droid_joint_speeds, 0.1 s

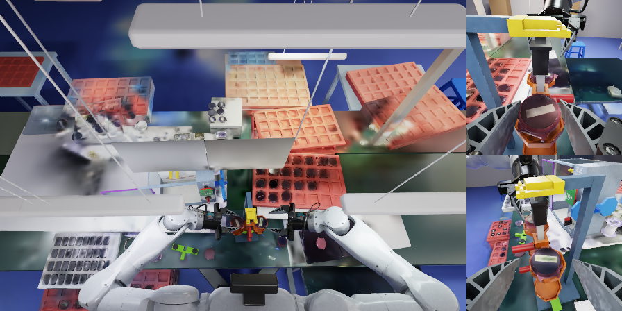R joints -4 -3 -18 -122 60 4 42, 307 -100 279, 13 87 -48, 99 -16 -2, 61. L joints 79 -27 -61 -121 -43 18 -47, 303 31 260, 8 -91 -42, -99 -10 2, 45. Camera 30 56 1284, 49 0 -87, 1 -100 1

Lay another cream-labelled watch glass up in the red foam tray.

[-0.20, -0.28, -0.18, 0.07, -0.09, -0.33, -0.38, 0.26, 0.00, 0.00, 0.00, 0.00, -0.01, 0.01, -0.01, 1.00]
